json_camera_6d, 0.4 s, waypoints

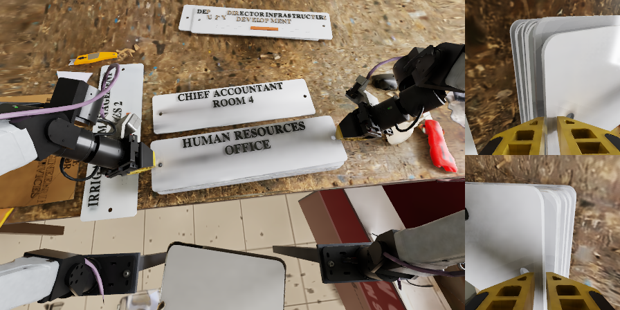R 270 -48 548, -54 36 76, 83 8 55, 8. L -192 21 514, 51 26 82, 84 -33 -42, 9. Camera 554, 2 -36 -93
{"right": {"position": [0.270, -0.048, 0.548], "rotation": [-0.140, -0.930, 0.340, 0.830, 0.077, 0.553], "gripper": 0.008}, "left": {"position": [-0.192, 0.021, 0.514], "rotation": [-0.162, -0.905, 0.392, 0.842, -0.334, -0.423], "gripper": 0.009}}

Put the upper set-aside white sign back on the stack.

{"right": {"position": [0.265, -0.034, 0.559], "rotation": [-0.130, -0.919, 0.372, 0.796, 0.127, 0.592], "gripper": 0.008}, "left": {"position": [-0.186, 0.019, 0.529], "rotation": [-0.144, -0.917, 0.373, 0.817, -0.323, -0.479], "gripper": 0.007}}
